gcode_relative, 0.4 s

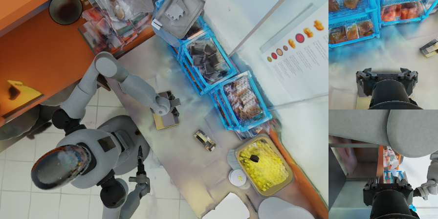R 152 -118 6, 52 86 0, -1 0 100, 46. L 532 -26 115, 35 -12 -93, -33 -94 0, 102. Camera 386 -86 1460, 4 7 -100, 83 -56 0

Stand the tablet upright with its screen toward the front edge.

T1 G91 G1 X0.0 Y0.0 Z0.0 A0.0 B0.0 C0.0 S44.9
T2 G91 G1 X-8.3 Y4.1 Z-52.6 A0.2 B0.1 C-0.1 S101.8
